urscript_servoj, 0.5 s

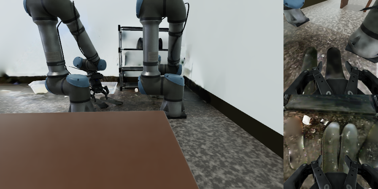R joints 78 -95 157 -173 -86 -17, 364 -199 42, 39 -2 -92, 8 -99 5, 81. L joints 67 -95 148 -118 -122 133, 168 194 40, -57 -35 -75, -53 85 0, 82. Camera -869 -54 392, 96 -4 -29, -4 -100 0
servoj([1.3559, -1.6552, 2.7397, -3.0272, -1.4935, -0.3028]) # right
rq_move(18) # right
servoj([1.1762, -1.6517, 2.5912, -2.0596, -2.1378, 2.3205]) # left
rq_move(17) # left

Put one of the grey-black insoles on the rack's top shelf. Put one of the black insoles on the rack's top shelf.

servoj([1.3588, -1.5858, 2.7470, -3.1029, -1.4950, -0.3005]) # right
rq_move(19) # right
servoj([1.1639, -1.6083, 2.6170, -2.1325, -2.1431, 2.3075]) # left
rq_move(19) # left
